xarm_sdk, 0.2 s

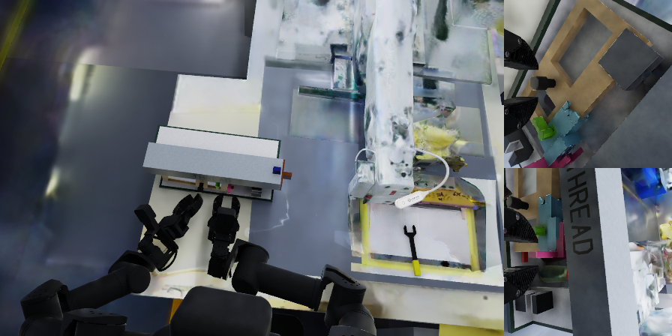R 453 58 167, 87 2 -49, -4 -99 -10, 27. L 467 175 89, 86 -34 -39, -3 -78 63, 33. Camera 62 -41 1441, 37 2 -93, 9 -100 1
right.set_servo_cartesian([453.2, 58.3, 167.2, -168.2, -59.9, -12.4])
right.set_gripper_position(219)
left.set_servo_cartesian([466.9, 174.5, 88.7, 121.6, -42.6, 45.6])
left.set_gripper_position(266)

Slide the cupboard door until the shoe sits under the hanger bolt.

right.set_servo_cartesian([453.9, 58.2, 167.4, -168.1, -60.1, -12.4])
right.set_gripper_position(212)
left.set_servo_cartesian([467.0, 175.2, 89.0, 121.5, -42.6, 45.7])
left.set_gripper_position(275)
